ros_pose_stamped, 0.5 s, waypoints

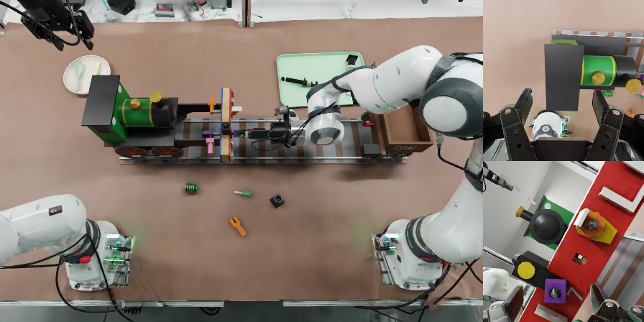R 344 42 148, 0 100 0, 50 0 -87, 76. L 444 451 457, 0 0 -100, 3 -100 0, 70. Camera -92 21 1039, 35 1 -94, 0 -100 -1
right_pose: {position: {x: 0.3438, y: 0.0418, z: 0.1485}, orientation: {x: -0.683, y: -0.184, z: -0.183, w: 0.683}}
right_gripper: {position: 0.0765}
left_pose: {position: {x: 0.4437, y: 0.4514, z: 0.4569}, orientation: {x: -1.000, y: -0.014, z: 0.002, w: 0.001}}
left_gripper: {position: 0.0701}

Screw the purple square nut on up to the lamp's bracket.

right_pose: {position: {x: 0.3438, y: 0.0411, z: 0.1504}, orientation: {x: -0.683, y: -0.185, z: -0.187, w: 0.682}}
right_gripper: {position: 0.0760}
left_pose: {position: {x: 0.4435, y: 0.4514, z: 0.4569}, orientation: {x: -1.000, y: -0.015, z: 0.002, w: 0.001}}
left_gripper: {position: 0.0703}
